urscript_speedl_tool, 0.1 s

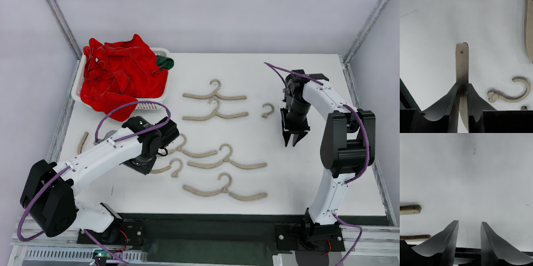R 300 887 455, 0 99 -10, 100 0 -5, 25. L -191 841 342, -42 89 17, 35 -2 94, 11. Camera 947, -1 87 48, 100 1 0

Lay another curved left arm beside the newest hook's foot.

speedl(in_tool([0.027, 0.138, 0.000, -0.03, 0.01, -0.21]), a=5) # right
rq_move(188) # right
speedl(in_tool([-0.005, -0.003, 0.000, 0.00, 0.00, 0.00]), a=5) # left
rq_move(255) # left
